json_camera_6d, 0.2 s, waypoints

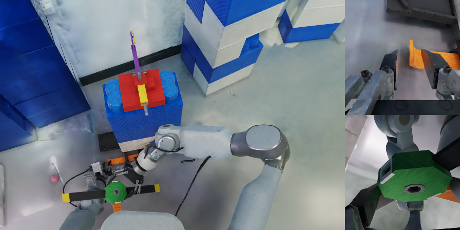R -212 288 1151, -67 70 24, 74 67 12, 82. L -330 242 1553, 2 -40 91, 95 -28 -15, 29. Camera 1570, 2 -40 -92
{"right": {"position": [-0.212, 0.288, 1.151], "rotation": [0.078, -0.257, 0.963, 0.736, 0.666, 0.119], "gripper": 0.082}, "left": {"position": [-0.330, 0.242, 1.553], "rotation": [-0.317, -0.870, -0.378, 0.948, -0.282, -0.147], "gripper": 0.029}}

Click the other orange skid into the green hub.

{"right": {"position": [-0.212, 0.288, 1.151], "rotation": [0.078, -0.256, 0.963, 0.736, 0.667, 0.118], "gripper": 0.070}, "left": {"position": [-0.328, 0.241, 1.559], "rotation": [-0.312, -0.872, -0.377, 0.950, -0.276, -0.147], "gripper": 0.030}}
